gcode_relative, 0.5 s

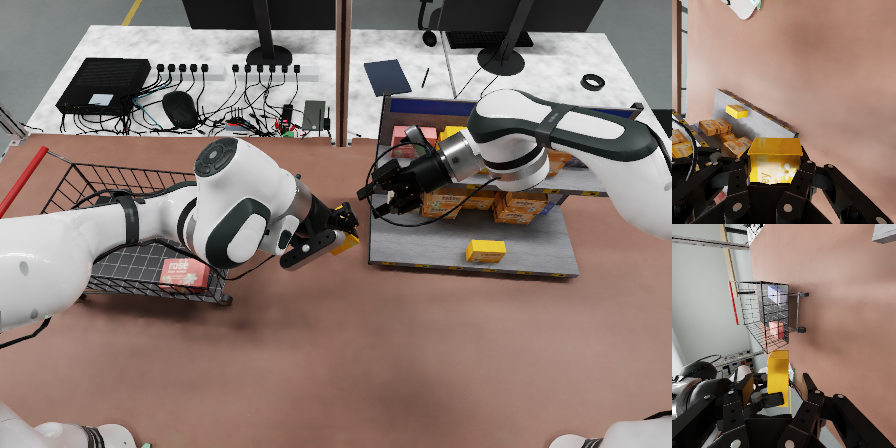R 462 -51 354, -24 84 -49, -3 -51 -86, 68. L 392 5 326, 14 -48 -86, -24 83 -50, 58. Camera -6 10 1011, 54 1 -84, 2 -100 0

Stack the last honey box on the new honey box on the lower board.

T1 G91 G1 X0.3 Y0.1 Z-0.5 A0.0 B0.0 C0.0 S68.2
T2 G91 G1 X-0.1 Y0.4 Z-0.8 A0.0 B0.0 C0.0 S17.5
